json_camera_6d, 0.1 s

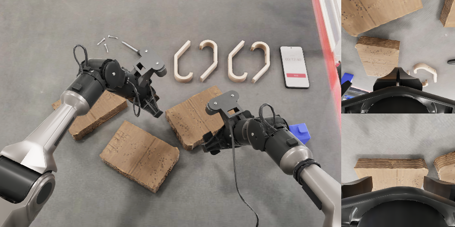R 131 49 831, -23 12 97, -85 46 -26, 86. L -44 -40 842, 44 19 88, -58 -69 44, 0. Camera 868, 0 -47 -88
{"right": {"position": [0.131, 0.049, 0.831], "rotation": [0.477, 0.879, 0.007, -0.848, 0.463, -0.260], "gripper": 0.086}, "left": {"position": [-0.044, -0.040, 0.842], "rotation": [-0.686, 0.703, 0.189, -0.582, -0.686, 0.437], "gripper": 0.000}}

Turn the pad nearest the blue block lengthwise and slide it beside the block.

{"right": {"position": [0.137, 0.061, 0.871], "rotation": [0.478, 0.878, -0.015, -0.852, 0.458, -0.254], "gripper": 0.086}, "left": {"position": [0.007, -0.073, 0.891], "rotation": [-0.725, 0.610, 0.319, -0.462, -0.775, 0.431], "gripper": 0.000}}
